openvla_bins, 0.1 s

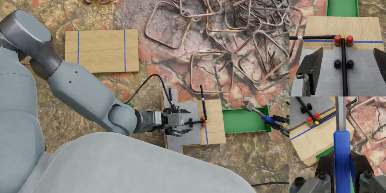R 414 81 908, -59 -17 79, 46 -87 16, 16. L 164 90 987, 80 5 60, 8 98 -18, 60. Camera 1174, 0 -18 -98

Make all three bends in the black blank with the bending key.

128 128 128 128 128 128 0 119 129 134 126 109 129 75
